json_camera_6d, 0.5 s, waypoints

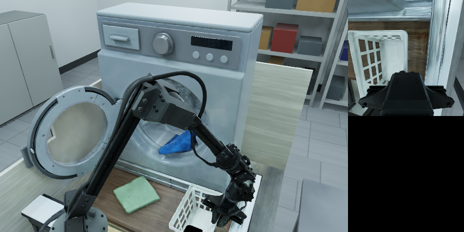R 103 245 653, -25 76 59, 88 44 -19, 7. Camera 613, 0 -85 -53
{"arm": {"position": [0.103, 0.245, 0.653], "rotation": [0.408, -0.473, 0.781, 0.878, 0.438, -0.193], "gripper": 0.007}}

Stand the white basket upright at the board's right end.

{"arm": {"position": [0.103, 0.249, 0.655], "rotation": [0.403, -0.483, 0.777, 0.886, 0.419, -0.200], "gripper": 0.000}}
